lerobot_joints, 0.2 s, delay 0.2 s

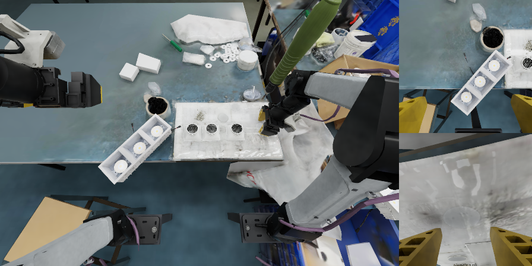R joints -11 115 77 -54 -17 88, 355 -252 22, 3 30 -95, -99 17 2, 54. L joints 13 77 97 -83 5 11, 274 277 302, 46 2 -89, 2 -100 -1, 94. Camera 58 4 556, 44 -1 -90, -1 -100 0
{"right_j1.pos": -11.3, "right_j2.pos": 114.6, "right_j3.pos": 76.9, "right_j4.pos": -54.1, "right_j5.pos": -17.2, "right_j6.pos": 88.0, "right_grip.pos": 57, "left_j1.pos": 13.0, "left_j2.pos": 76.7, "left_j3.pos": 96.9, "left_j4.pos": -82.9, "left_j5.pos": 5.0, "left_j6.pos": 10.6, "left_grip.pos": 100}

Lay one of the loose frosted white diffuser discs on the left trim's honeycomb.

{"right_j1.pos": -11.2, "right_j2.pos": 114.3, "right_j3.pos": 78.0, "right_j4.pos": -54.3, "right_j5.pos": -15.7, "right_j6.pos": 88.8, "right_grip.pos": 58, "left_j1.pos": 13.0, "left_j2.pos": 76.7, "left_j3.pos": 96.9, "left_j4.pos": -82.9, "left_j5.pos": 5.0, "left_j6.pos": 10.6, "left_grip.pos": 100}
